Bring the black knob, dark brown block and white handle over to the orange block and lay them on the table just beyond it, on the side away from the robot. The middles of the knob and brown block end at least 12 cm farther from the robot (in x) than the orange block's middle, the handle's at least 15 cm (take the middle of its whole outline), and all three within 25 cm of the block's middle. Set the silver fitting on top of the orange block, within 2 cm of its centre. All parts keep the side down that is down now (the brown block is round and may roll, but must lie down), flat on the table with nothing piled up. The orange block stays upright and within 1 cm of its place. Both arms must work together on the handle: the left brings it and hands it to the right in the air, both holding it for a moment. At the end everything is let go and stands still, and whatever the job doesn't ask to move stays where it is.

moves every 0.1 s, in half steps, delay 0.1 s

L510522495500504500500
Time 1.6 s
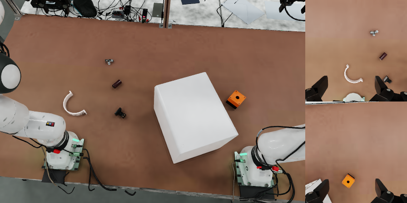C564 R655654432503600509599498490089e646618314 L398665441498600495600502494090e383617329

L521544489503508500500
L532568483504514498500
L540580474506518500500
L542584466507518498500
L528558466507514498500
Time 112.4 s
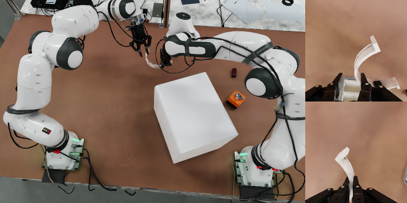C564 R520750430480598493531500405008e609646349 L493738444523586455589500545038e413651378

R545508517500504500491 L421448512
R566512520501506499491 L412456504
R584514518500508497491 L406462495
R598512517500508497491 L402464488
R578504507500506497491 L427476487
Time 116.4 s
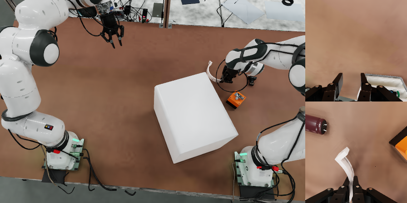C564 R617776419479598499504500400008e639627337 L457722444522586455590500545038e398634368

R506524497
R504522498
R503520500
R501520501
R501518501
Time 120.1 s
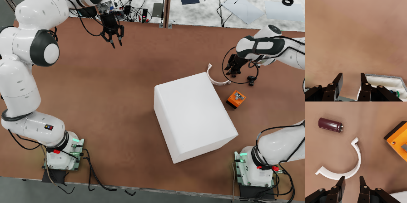C564 R619751421476597502503503400031e642621322 L457722444522586455590500545038e398635368

R524492476494502492500
R526500478494502492500
R526502478494500492500
R526502478494500492500
R520500481494500495500
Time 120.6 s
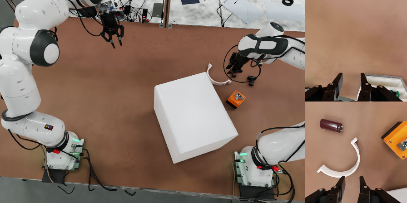C564 R620749421477597501503502400031e642620320 L457722444522586455590500545038e398635368

R512496487
R505494491
R500492494
R498492496
R497494497
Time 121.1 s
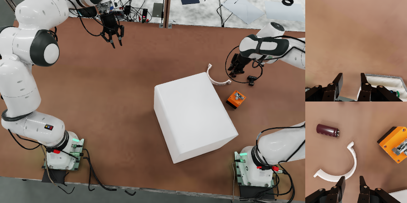C564 R622749419479598499503499400031e642620319 L457722444522586455590500545038e398635368

R497498497
hold
hold
hold
R497502503
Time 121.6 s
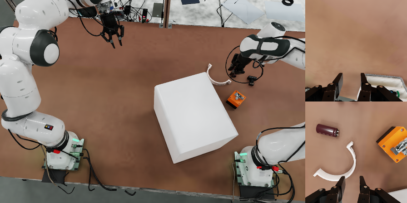C564 R622749418479598499503499400031e642620318 L457722444522586455590500545038e398635368

R497502503
hold
hold
hold
hold
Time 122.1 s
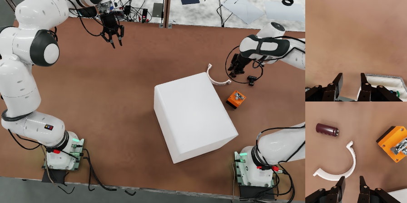C564 R622749418479598499503499400031e642620318 L457722444522586455590500545038e398635368

hold
hold
hold
hold
hold
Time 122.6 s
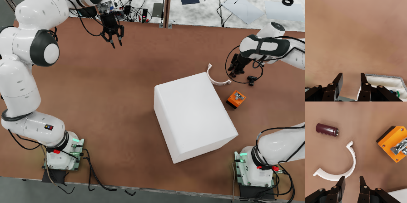C564 R622749418479598499503499400031e642620318 L457722444522586455590500545038e398635368

done
